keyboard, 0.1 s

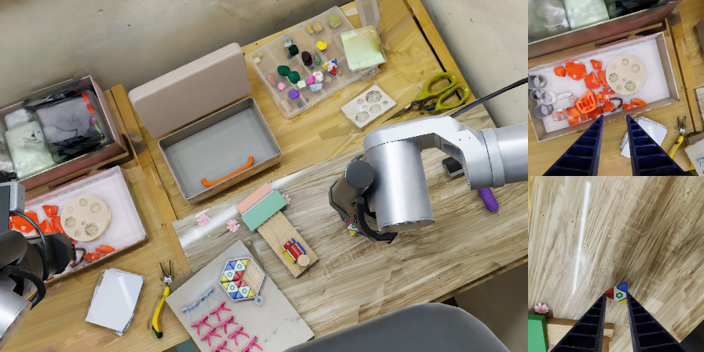R 152 924 129, 1 100 0, 75 -1 -66, 27. L -329 845 84, -6 94 34, 99 0 15, 30. Camera 957, 0 97 22, 100 0 0

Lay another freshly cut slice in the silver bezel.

R> a8 r19 s4 q1 x5 L> x1
